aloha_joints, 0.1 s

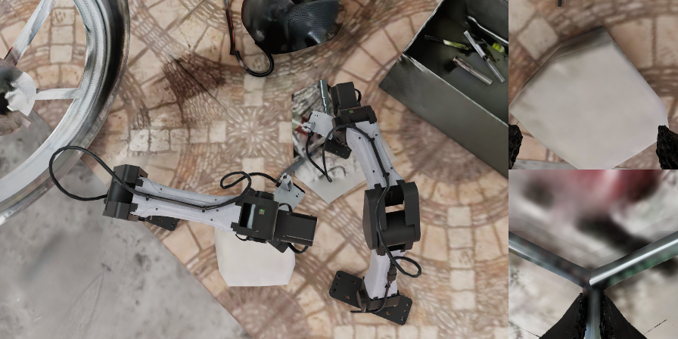R joints 32 123 88 -54 0 -57, 343 -97 17, 2 0 -100, 100 -3 2, 12. L joints -79 97 93 -82 -5 -63, 77 -1 193, 9 -5 -99, -28 -96 2, 93. Camera 22 -2 1285, 13 6 -99, 37 -93 -1
[-1.380, 1.702, 1.631, -1.432, -0.083, -1.095, 0.99, 0.553, 2.147, 1.534, -0.936, 0.005, -0.998, 0.12]

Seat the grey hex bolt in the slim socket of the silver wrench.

[-1.376, 1.691, 1.633, -1.427, -0.082, -1.092, 1.00, 0.545, 2.153, 1.505, -0.926, 0.002, -0.988, 0.55]
